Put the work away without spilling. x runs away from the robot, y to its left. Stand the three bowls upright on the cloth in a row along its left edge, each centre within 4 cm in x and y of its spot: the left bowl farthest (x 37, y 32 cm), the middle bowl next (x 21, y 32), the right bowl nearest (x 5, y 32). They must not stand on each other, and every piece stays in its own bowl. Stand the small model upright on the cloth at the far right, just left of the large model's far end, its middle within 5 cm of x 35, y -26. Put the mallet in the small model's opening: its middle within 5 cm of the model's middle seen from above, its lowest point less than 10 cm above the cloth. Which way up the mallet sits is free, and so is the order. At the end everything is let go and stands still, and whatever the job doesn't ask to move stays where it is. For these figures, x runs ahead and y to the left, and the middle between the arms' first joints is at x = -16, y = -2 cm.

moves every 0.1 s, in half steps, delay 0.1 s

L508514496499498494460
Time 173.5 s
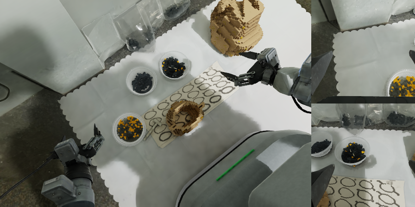C577 R564636323442557558571501570102e672562223 L437638265470558576593499537102e521579142

L517530490495494489460
L526548484493492483460
L532554486492492480460
L532558483492490480470
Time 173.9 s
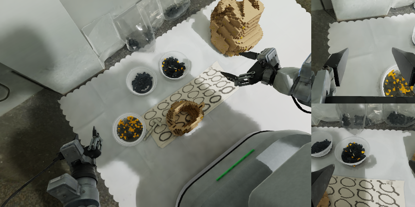C577 R564636323442557558571501570102e672562223 L442646262473565572590490542049e523580143

L530556485494490481482
L532556483492490480494e502500501
L532556483492490480500e496500499
L532556483491492481500
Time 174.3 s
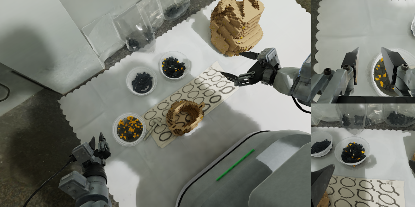C577 R564636323442557558571501570102e672562223 L448657259478571567585480549031e525581144

L532558483491492481500
L517534493495494489500
L515530493497494490500e486496495
L516532492497494488500e480494493
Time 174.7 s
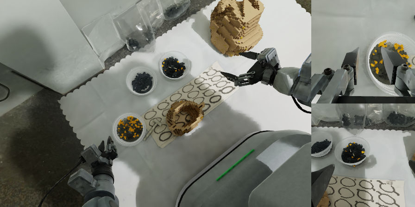C577 R564636323442557558571501570102e672562223 L452665256482576563580475554031e525582145

L518538488494496488500
L512524494497498493500
L507518497498498496500e482494494
L507518497e475490490
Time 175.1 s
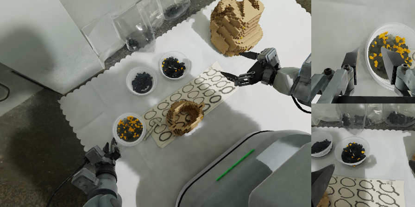C577 R564636323442557558571501570102e672562223 L455671255485578560576470557031e523581145

L507520497497500498500
L507518497
L504516498500498497500
L504516498e474490491
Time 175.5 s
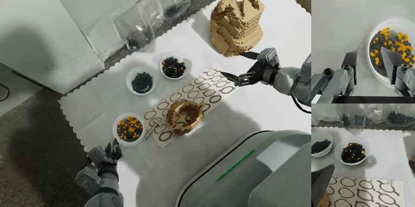C577 R564636323442557558571501570102e672562223 L456674254486579559576470558031e519580144

L504514501500498497500e467488488
L502512497
L504506501
hold
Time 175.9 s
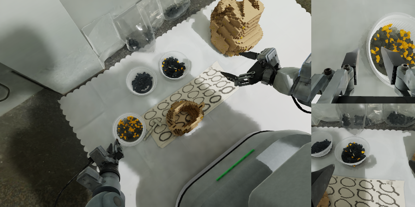C577 R564636323442557558571501570102e672562223 L457677254486580559575470559031e516579143

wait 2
L497516510
L496534517
L499548522e473514527
L501552523e470514528
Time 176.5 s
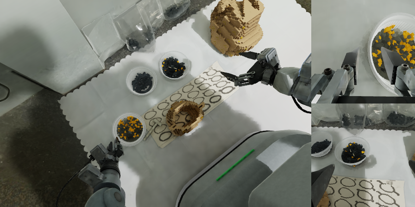C577 R564636323442557558571501570102e672562223 L456680256486579559575470559031e515581146

L501534513
L501524508
L501522508
L504516508500500497469e487502508
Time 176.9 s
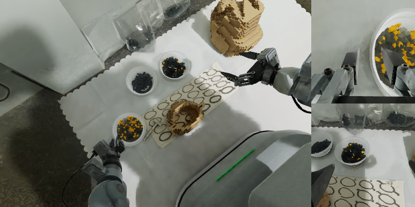C577 R564636323442557558571501570102e672562223 L456688259486580559575470559031e511583149

L503506502500500497469e487498501
L498500499500502500480
hold
hold
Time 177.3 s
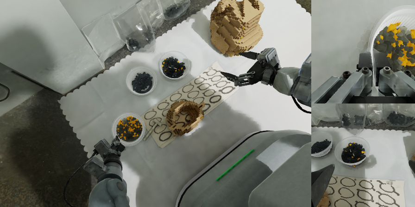C577 R564636323442557558571501570102e672562223 L456688260487580559575469559003e510583150

hold
L500488500
L500476500
L499458502
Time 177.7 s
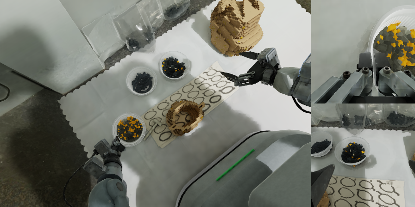C577 R564636323442557558571501570102e672562223 L456687259487580559575469559003e510582149

L498448503
L498464503e488484482
L498484503e485488490
hold
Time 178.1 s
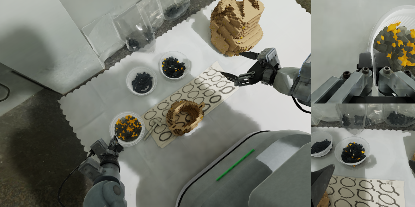C577 R564636323442557558571501570102e672562223 L456680260487580559575469559003e509580146

L503498502
L502498501
hold
L483498507502498501498
L466498513500496500498
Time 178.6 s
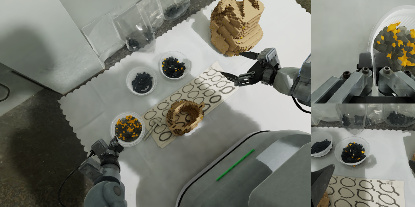C577 R564636323442557558571501570102e672562223 L456681260487580559575469559003e507580147

L443498521500494500498
L431498524500492503498e455504529
L425498525500492503498e448502532
L429500523499494502498
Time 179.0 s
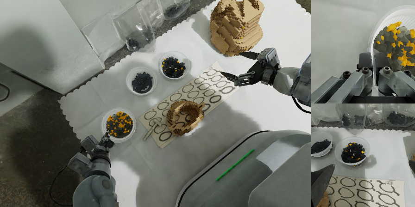C577 R564636323442557558571501570102e672562223 L443680264483580558572469562003e502581152

L430500526500492500498
L428500525500492500498
L430500526501492498498e450498538
L430500526501492498498e448494539
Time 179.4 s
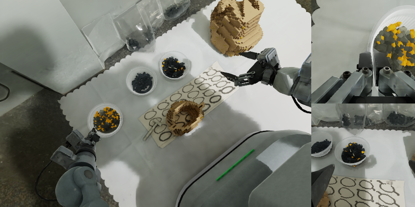C577 R564636323442557558571501570102e672562223 L430680269481579558568468566003e494583160

L426502521499492502498
L432502523499492502498
L460502515
L466506513500496500498e468490524
